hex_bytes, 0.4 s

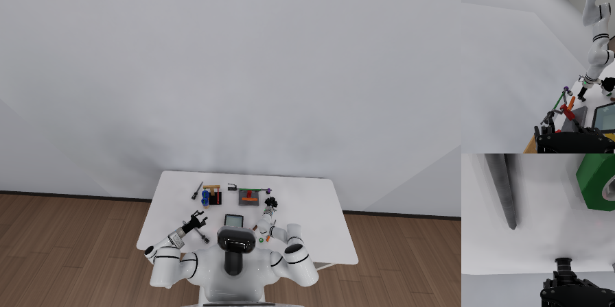R 306 1247 573, 36 50 79, -91 1 41, 23. L -162 1077 389, 78 -1 62, 47 67 -58, 36. Camera 1281, 0 78 63, 100 0 0

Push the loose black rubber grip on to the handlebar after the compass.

78C7E77A781480A81CFFF80788C8327848128BF670
